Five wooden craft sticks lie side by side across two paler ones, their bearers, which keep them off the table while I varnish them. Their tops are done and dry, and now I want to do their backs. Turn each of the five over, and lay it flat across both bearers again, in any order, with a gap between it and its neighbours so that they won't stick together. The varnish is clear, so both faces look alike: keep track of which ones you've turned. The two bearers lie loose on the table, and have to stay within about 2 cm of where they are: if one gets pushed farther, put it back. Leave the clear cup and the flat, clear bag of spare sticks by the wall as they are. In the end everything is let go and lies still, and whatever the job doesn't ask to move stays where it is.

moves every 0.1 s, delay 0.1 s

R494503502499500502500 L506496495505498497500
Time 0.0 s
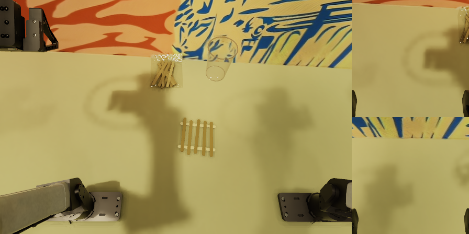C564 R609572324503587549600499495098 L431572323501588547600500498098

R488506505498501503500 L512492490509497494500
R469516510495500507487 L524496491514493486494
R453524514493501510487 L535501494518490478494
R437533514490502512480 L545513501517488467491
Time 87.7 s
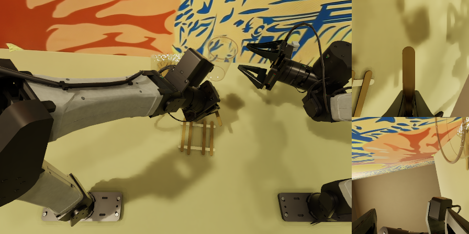C564 R545600343411503546493598481064 L531628317561577518573436524008

L480515489521517544500
L478512491521519542500
L480513497519517535500
L482516500516515529500
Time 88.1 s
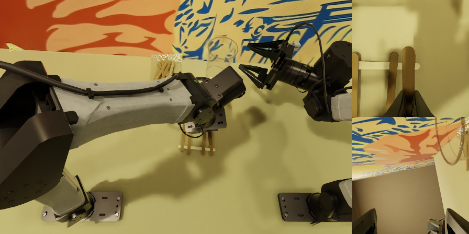C564 R546600343412503547493598481064 L525635308525595521597475498008

L482520503511509521500
L481523503507505516500
L484515504505502510500
L486511502503501508500
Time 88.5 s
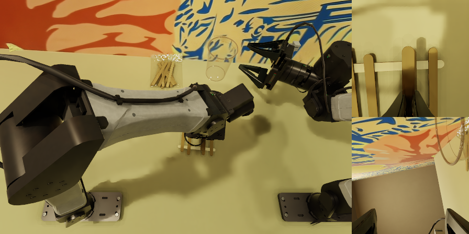C564 R546600343412503547493598481064 L522641307510596527599494486008

L487509501502500506500
L488509500502500506500
L488509500501500506500
L488509500501500506500
L488508500501500505500
L489508499501500505500
L489508499501500505500
L489508499501500505500
L489508499501500505500
L489508500501499505500
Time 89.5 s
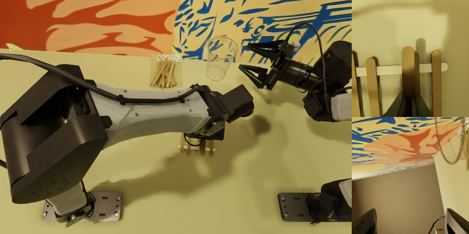C564 R545600343411503546493598481064 L522641307509596528599495485008

L490507500501499505500
L493505500501500503500
L494504499
L494503499
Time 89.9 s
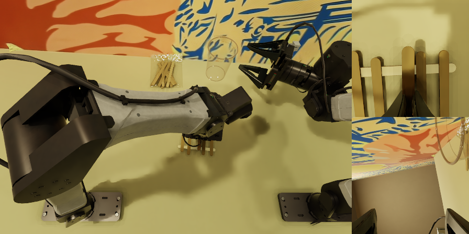C564 R545600343411503546493598481064 L520642307506596529599498486008

L496502500
L496501500
L496501500
L496501500
L496501500
L496501500
L497501500
hold
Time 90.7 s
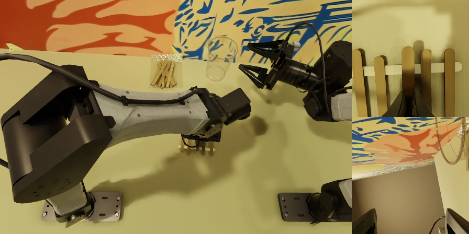C564 R545600343411503546493598481064 L519643307505596529599499485008

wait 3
L500501500500500501500
L499503500
L499506499499500502500
L498508499499500503500
L498509498498500503500
L498508498
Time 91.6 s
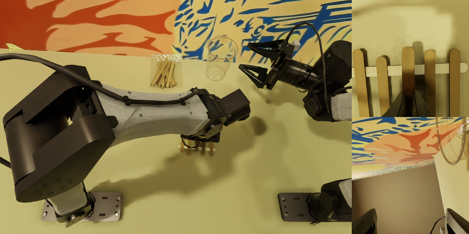C564 R545600343411502546493598482064 L518644307503596529599501485008

L499505499
L499504499
L499504499
L499504499
L499504499
L499504499
L500503499
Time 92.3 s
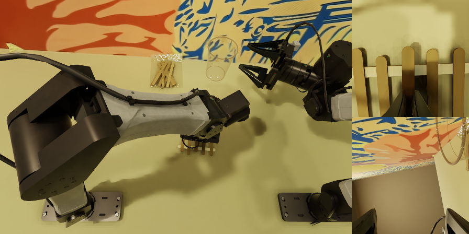C564 R545600343411502546493598481064 L518645307503596528599502485008

hold
hold
hold
L500501500500500500510
L500501500500500500510
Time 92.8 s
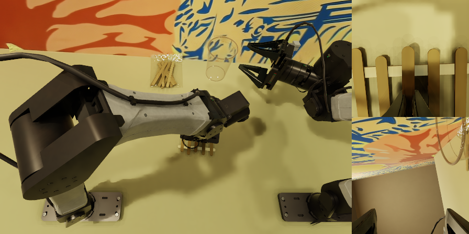C564 R545600343411502546493598481064 L518646307502596528599502485010

L500501499499500500506
hold
hold
hold
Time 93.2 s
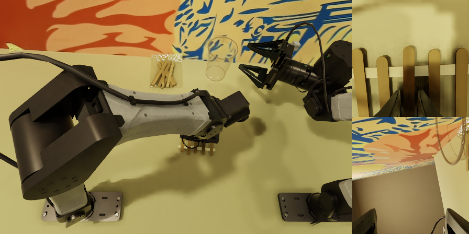C564 R545600343411502546493598481064 L518646307502596528599503485017

R497488500502501500500 L504486501501500496500
R494476500504501499500 L508472503504500492500
R484483495499501495493 L503458511503492481500
R473489489497501491493 L497445519501485471500
R464504482493500484489 L489443525498478460508
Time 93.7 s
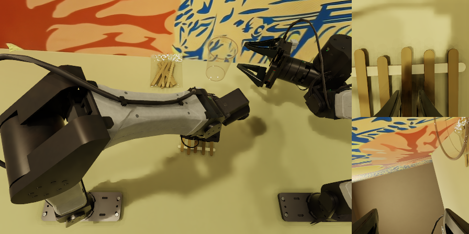C564 R542599342411509544496596474059 L518641308508595530599495488017

R461514481492500478492 L483449527495475455508
R462526479493498471488 L481457524492476453512
R465535479494496467492 L482460522491479452509
R470534475498493464488 L483459523493482451512
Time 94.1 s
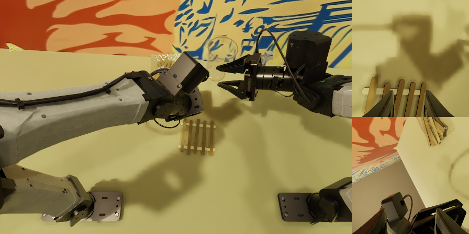C564 R529608333413536533518587454045 L514627319538585537589456510029

R474533474500491463492 L483458522494486450508
R479530472503487462488 L480455521496491451512
R482528472504485462492 L477454520497495452508
R484528473506481461488 L474463518498499456512
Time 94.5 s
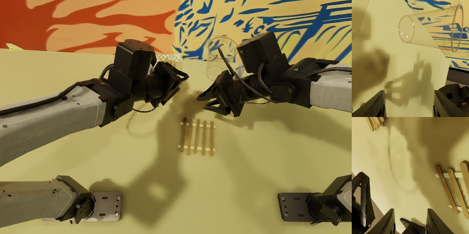C564 R517621317434574512561562451028 L505613335568551552545414525046

R485529473508479461492 L473473516497503459508
R487530477509478463500 L476486510496508468512
R489530480509478465500 L479494504494510475508
R493530488509481471500 L487494497495511483500
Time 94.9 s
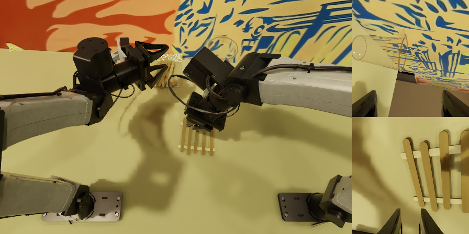C564 R511629305464593499588534468019 L495603345579518559508402518060

R496529493508484476500 L493494494496509488500
R502522499507490483500 L502496491498508494500
R504516502505494489500 L506497490499506497500
R509512501504497492500 L505497492500504499500
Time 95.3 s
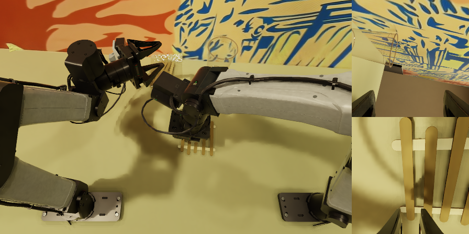C564 R507640300491600499599509486019 L492602346584507553495402520064

R512513499502498493500 L504496493500503499500
R511511498502498494500 L502496494501503499500
R512510497501498494500 L502496494501503499500
R512509496501498494500 L502496494501503499500
